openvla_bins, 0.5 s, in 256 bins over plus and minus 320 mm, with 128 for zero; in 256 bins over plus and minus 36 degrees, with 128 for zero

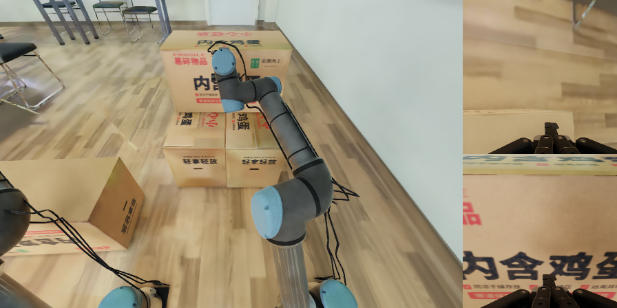R -25 -353 869, 0 -21 98, 100 -1 0, 0. L -1100 45 736, -24 39 89, -3 -92 39, 0. Camera 973, 0 -68 -73

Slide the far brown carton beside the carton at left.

128 128 128 128 128 128 0 122 141 121 121 128 126 0
